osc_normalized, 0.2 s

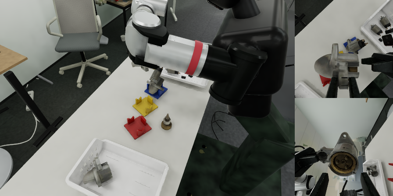R 358 -110 312, 67 73 8, 5 6 -100, 55. L 412 -39 409, 19 -24 -95, -68 -73 5, 17. Camera 41 691 913, 31 -61 -73, -89 -45 0

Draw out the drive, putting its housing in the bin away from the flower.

[0.054, 0.061, 0.002, 0.000, 0.000, 0.000, -0.23, 0.000, 0.000, 0.000, 0.000, 0.000, 0.000, 0.99]
